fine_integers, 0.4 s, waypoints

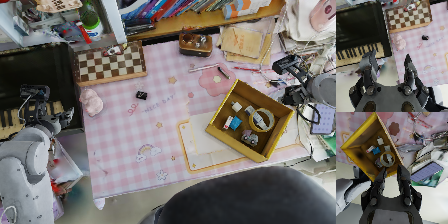R 400 -376 208, 24 15 -96, 29 -96 -8, 29. L 495 335 228, 68 -13 -73, -21 -98 -2, 71. Camera 191 51 1032, 28 -6 -96, -20 -98 0
40001,-37643,20839,-29720,-4186,-3992,2932,49480,33451,22843,28494,-3065,11372,7054

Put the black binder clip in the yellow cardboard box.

43301,-42117,23630,-30172,-4055,-4038,2948,51323,27448,21400,28868,-3699,10034,6919
